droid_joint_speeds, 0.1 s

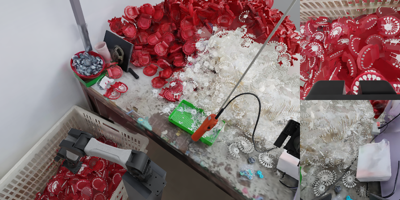R joints 1 74 71 -41 -1 -1, 340 -197 659, 72 2 -69, 3 -100 0, 74. L joints 107 187 112 7 -9 7, -167 623 62, -26 30 -92, 95 24 -19, 0. Camera -202 7 1302, 49 39 -78, 62 -78 0

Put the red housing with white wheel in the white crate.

[0.00, 0.00, 0.00, 0.00, 0.00, 0.00, 0.00, 0.00, 0.01, 0.01, 0.00, 0.02, 0.01, 0.71]
